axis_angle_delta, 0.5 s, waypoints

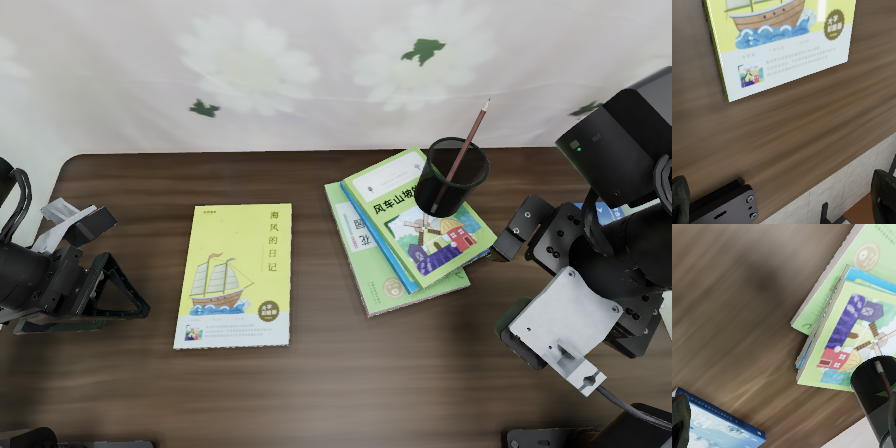R 173 -216 192, 14 9 -99, 65 74 16, 98. L 167 247 133, -15 -54 -83, -1 -84 55, 88. Camera 55 -2 566, 46 -2 -89, -3 -100 1

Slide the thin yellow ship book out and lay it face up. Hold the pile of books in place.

right position: 0.0 0.0 0.0; rotation: 0.03 -0.05 -1.00 0.1
left position: 0.5 0.8 0.4; rotation: 0.95 -0.26 0.17 2.5; gripper: 8.8
